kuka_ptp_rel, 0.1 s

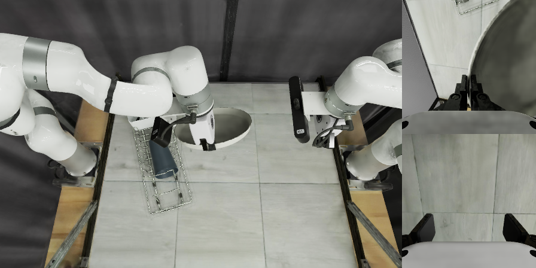R joints 0 -39 0 40 -4 79 0, 20 -264 287, 4 -4 -100, -100 0 -4, 89. L joints 31 -9 -28 62 -23 60 -166, -42 50 306, -26 -22 -94, 97 -3 -26, 4. Camera -310 73 984, 41 0 -91, 1 -100 0

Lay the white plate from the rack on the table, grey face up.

L: PTP_REL {A1 0.38, A2 2.11, A3 -0.67, A4 -0.77, A5 6.85, A6 -2.40, A7 -0.20}
L: GRIP(0.0)
